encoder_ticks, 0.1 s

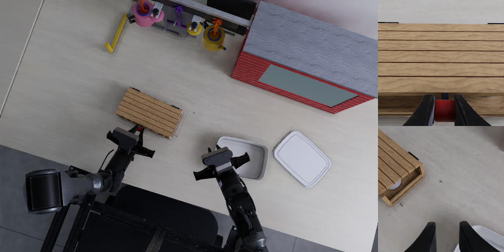R joints 40 70 -41 0 22 0, 255 -86 198, 54 45 -71, 64 -77 0, 20. L joints -63 91 -12 -69 -49 18, 245 169 78, 83 -5 -56, -6 -100 0, 18. Camera 180 -35 1232, 12 4 -99, 34 -94 0
2507,2842,1578,2053,2293,2049,20,1332,3088,1907,1259,1492,2248,18

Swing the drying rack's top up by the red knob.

2507,2842,1578,2053,2293,2049,20,1353,2972,1853,1138,1513,2458,12
